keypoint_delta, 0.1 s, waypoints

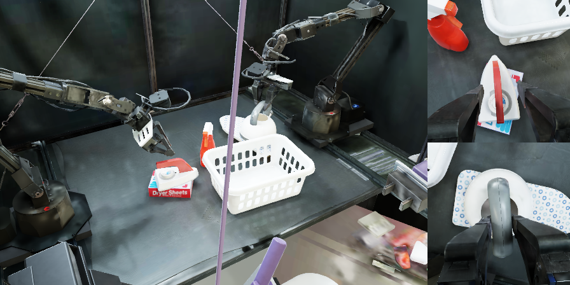R 156 540 1021, -21 95 -21, -79 -4 61, 19. L -122 553 800, 66 73 18, 28 -1 -96, 37. Camera 699, 0 55 83, 100 0 0

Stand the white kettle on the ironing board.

R497513499537503484486505521 L500500501500500495498500504
